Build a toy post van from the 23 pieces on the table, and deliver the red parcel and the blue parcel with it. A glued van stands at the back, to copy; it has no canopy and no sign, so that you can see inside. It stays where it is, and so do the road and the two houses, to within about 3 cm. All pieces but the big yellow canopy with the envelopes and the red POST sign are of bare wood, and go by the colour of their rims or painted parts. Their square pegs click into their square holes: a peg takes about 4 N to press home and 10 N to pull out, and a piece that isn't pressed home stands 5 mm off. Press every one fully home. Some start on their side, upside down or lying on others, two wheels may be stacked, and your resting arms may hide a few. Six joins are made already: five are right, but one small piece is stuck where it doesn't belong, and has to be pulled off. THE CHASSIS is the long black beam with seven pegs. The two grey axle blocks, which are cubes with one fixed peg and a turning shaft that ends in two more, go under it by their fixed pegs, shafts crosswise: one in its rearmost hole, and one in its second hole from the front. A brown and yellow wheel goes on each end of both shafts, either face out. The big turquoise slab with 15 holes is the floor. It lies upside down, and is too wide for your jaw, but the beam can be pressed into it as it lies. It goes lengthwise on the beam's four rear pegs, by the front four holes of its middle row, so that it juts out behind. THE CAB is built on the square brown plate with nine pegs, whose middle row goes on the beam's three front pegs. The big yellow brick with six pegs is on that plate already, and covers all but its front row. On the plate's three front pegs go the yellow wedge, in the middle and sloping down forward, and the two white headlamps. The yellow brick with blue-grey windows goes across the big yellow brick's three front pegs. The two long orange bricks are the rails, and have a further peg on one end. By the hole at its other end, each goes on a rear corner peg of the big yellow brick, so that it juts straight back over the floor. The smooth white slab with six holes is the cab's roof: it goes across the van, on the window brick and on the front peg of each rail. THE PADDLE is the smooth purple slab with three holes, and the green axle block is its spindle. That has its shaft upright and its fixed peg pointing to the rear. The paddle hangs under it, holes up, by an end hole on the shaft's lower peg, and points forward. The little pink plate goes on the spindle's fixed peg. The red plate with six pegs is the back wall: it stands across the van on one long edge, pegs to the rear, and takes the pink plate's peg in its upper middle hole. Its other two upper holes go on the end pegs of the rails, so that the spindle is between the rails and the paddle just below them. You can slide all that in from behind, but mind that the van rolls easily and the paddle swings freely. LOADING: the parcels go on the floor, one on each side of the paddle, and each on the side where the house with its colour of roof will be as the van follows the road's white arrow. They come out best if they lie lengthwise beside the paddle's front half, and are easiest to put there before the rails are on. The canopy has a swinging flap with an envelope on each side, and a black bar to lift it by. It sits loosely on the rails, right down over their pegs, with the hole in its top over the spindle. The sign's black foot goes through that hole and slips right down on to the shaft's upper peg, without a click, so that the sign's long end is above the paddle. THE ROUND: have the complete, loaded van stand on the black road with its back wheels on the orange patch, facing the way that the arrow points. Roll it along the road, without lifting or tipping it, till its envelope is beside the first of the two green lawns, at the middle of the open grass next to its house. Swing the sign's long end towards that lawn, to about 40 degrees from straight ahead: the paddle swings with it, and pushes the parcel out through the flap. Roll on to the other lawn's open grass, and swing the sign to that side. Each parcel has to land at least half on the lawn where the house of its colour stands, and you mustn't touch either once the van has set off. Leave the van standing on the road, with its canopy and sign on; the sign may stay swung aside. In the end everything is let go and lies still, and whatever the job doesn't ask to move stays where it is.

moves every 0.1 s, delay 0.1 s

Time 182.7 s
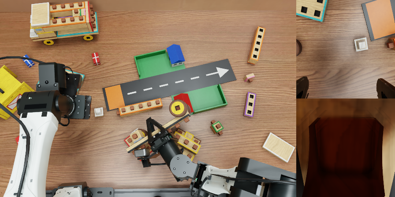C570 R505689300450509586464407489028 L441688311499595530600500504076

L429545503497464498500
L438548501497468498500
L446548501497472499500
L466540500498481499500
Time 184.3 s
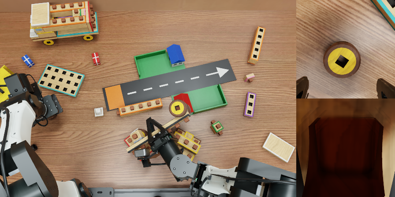C570 R505689300450509586464407489028 L414711314489597523588499548076

L496514505500500501500
L497514503
L499515500
L498512501
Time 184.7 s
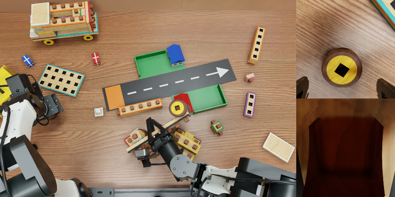C570 R505689300450509586464407489028 L413715316488596524588499548076

L498513501
L499512500
L499509500
L499509500
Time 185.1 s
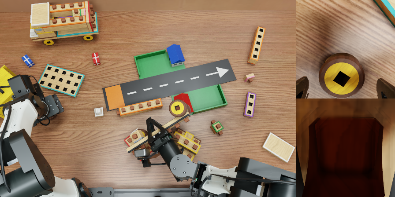C570 R505689300450509586464407489028 L413718316488596524587499548076

L499509501
L499511500
L499508499
L499505499
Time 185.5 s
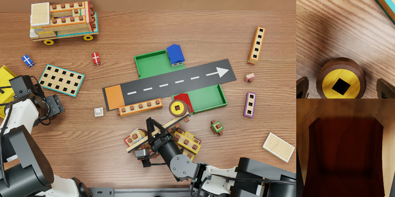C570 R505689300450509586464407489028 L412720317488596524587499548076

L499503499
L499502499
L500502499
L500502499
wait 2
L500501500500500500460
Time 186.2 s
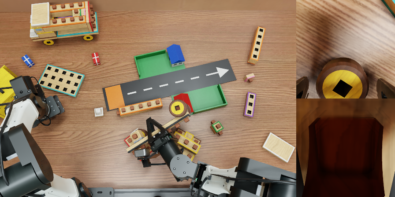C570 R505689300450509586464407489028 L412721316488596523587499549076

L500500500500500500460
L500500500500500500460
L501500500500500500460
L501500500500500500460
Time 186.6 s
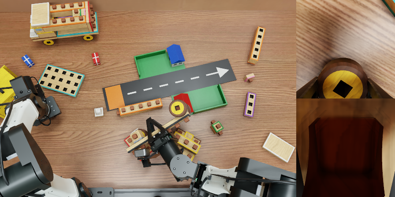C570 R505689300450509586464407489028 L412721317488596523587499549051

L501500500500500500460
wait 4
L501493500
L501485499500501500490
L512470498501507500490
L522455499502513501490
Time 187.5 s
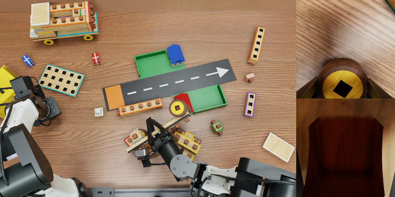C570 R505689300450509586464407489027 L414720313490598519587500548051

R490500504498495500490 L538442504506524502490
R479500508497490501490 L550436508509532502490
R463498513494481502490 L558434508510537501490
R448494516493473504490 L562434507510539500490
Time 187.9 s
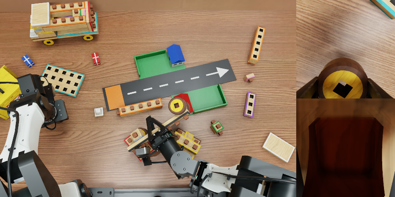C570 R502689303446511583464407489027 L429706309495598520597501523051

R446496515490467504490 L564435506510540499490
R447497511489464504490 L565435505510540498490
R454494507489462505490 L566435503510540497490
R460491505488461506490 L567435501510539497490
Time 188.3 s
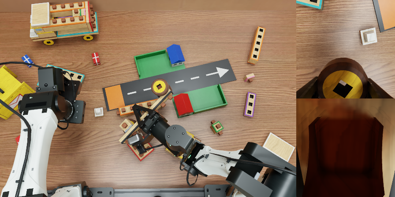C570 R490687312425516565471405489027 L449689307505597522598499481051

R471489503488460506490 L568435499509539496490
R478486501488460507490 L569436497509539495490
R489483498488460508490 L569437496508539494490
R497481496487460508490 L570440494507539495490
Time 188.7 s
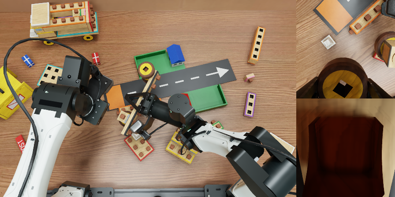C570 R486683319408516536480402492027 L471671305516596522582499442051

R503482494489464507490 L566448494506536495490
R505483491490468506490 L561454493505533494490
R502491488493477504490 L542472495504524495490
R498497489495485502490 L528486497503516495490
